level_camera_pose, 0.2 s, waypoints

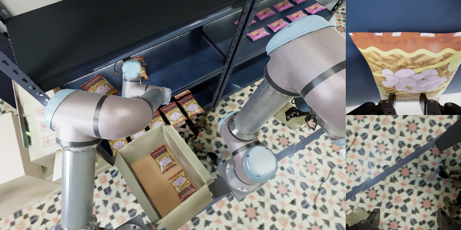R 605 886 420, 0 100 2, -100 0 7, 87. L -216 877 761, -14 70 70, -98 0 -20, 40. Camera 1481, 0 89 45, 100 0 0
R651722355500600502400500507087 L446719440486570570402500480040

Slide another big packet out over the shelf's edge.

R651722355500600501400500507087 L452720431486571569402500480040
